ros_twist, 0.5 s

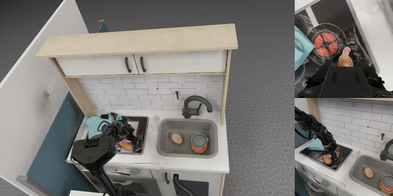R 275 40 34, 23 -1 -97, -44 -89 -10, 43. Camera -210 -242 855, 64 21 -74, 11 -98 -18

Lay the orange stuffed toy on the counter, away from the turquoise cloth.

twist: {linear: {x: 0.004, y: 0.000, z: -0.019}, angular: {x: 0.00, y: 0.00, z: 0.00}}
gripper: {position: 0.000}
